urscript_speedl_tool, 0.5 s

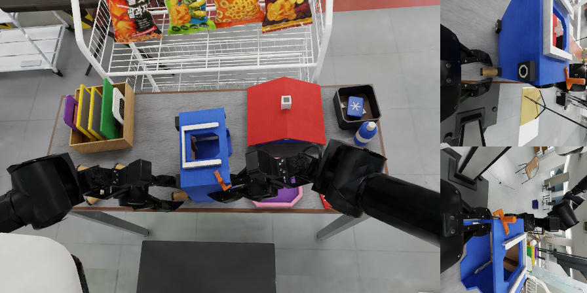R -111 755 182, -88 47 -6, -7 0 100, 6. L -206 813 191, 61 79 5, 7 0 -100, 38. Camera 839, -11 92 37, 99 12 0

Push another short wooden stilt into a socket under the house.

speedl(in_tool([0.000, 0.000, 0.000, 0.00, 0.00, 0.00]), a=5) # right
rq_move(255) # right
speedl(in_tool([-0.051, -0.044, -0.115, -0.12, -0.13, 0.18]), a=5) # left
rq_move(146) # left
